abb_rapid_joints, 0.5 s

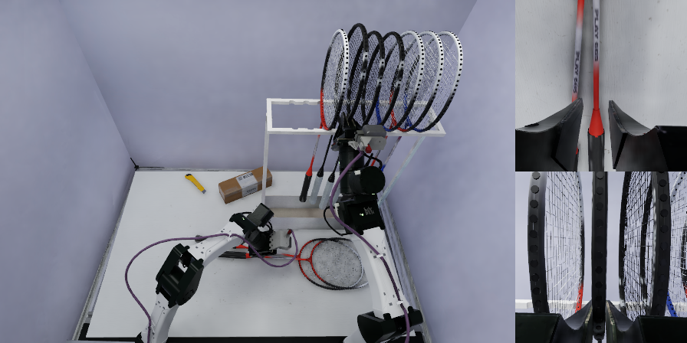R joints 16 93 115 10 12 -8, 454 -222 631, 84 1 55, 1 -100 0, 9. L joints -42 125 101 -47 22 49, 338 -36 59, 1 -50 -86, -100 5 -4, 27. Camera -124 -2 1129, 62 0 -78, 2 -100 2
T_ROB_R: MoveAbsJ [15.6,93.1,115.0,10.3,12.4,-7.7], vmax, fine, tool0;
T_ROB_R: g_MoveTo 8.5;
T_ROB_L: MoveAbsJ [-41.8,124.7,100.8,-46.8,21.9,49.3], vmax, fine, tool0;
T_ROB_L: g_MoveTo 27.2;

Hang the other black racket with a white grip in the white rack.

T_ROB_R: MoveAbsJ [15.7,92.7,114.6,7.9,12.6,-7.7], vmax, fine, tool0;
T_ROB_R: g_MoveTo 0.0;
T_ROB_L: MoveAbsJ [-42.8,130.2,103.3,-47.4,22.2,49.6], vmax, fine, tool0;
T_ROB_L: g_MoveTo 26.3;
